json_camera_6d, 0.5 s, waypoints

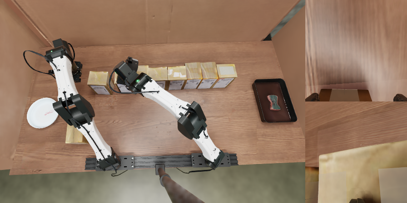R -151 -135 834, -39 -30 87, 88 15 45, 0. L -411 -134 861, -19 22 96, -1 -97 22, 54. Camera 908, -1 -32 -95
{"right": {"position": [-0.151, -0.135, 0.834], "rotation": [0.268, -0.942, -0.203, 0.880, 0.153, 0.450], "gripper": 0.000}, "left": {"position": [-0.411, -0.134, 0.861], "rotation": [-0.982, -0.033, -0.184, -0.009, -0.974, 0.224], "gripper": 0.054}}

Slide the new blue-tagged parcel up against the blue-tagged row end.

{"right": {"position": [-0.150, -0.129, 0.848], "rotation": [0.271, -0.940, -0.206, 0.878, 0.154, 0.454], "gripper": 0.000}, "left": {"position": [-0.406, -0.124, 0.886], "rotation": [-0.974, -0.204, 0.103, 0.199, -0.978, -0.059], "gripper": 0.000}}
